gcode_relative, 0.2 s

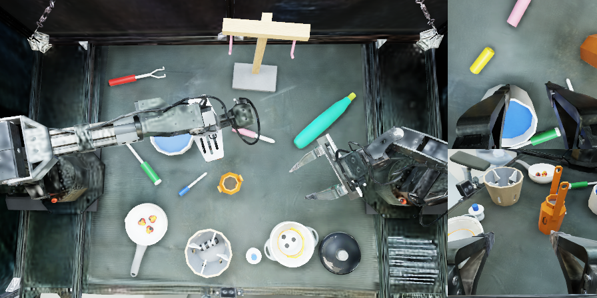R -6 -170 163, -43 81 -41, 88 47 0, 64. L 116 53 105, 2 -8 -100, -96 -29 0, 40. Camera -3 -5 843, 11 3 -99, 1 -100 -3

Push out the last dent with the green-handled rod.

T1 G91 G1 X0.0 Y0.0 Z0.0 A0.0 B0.0 C0.0 S65.2
T2 G91 G1 X6.9 Y1.0 Z-9.5 A-0.2 B0.1 C2.0 S40.4
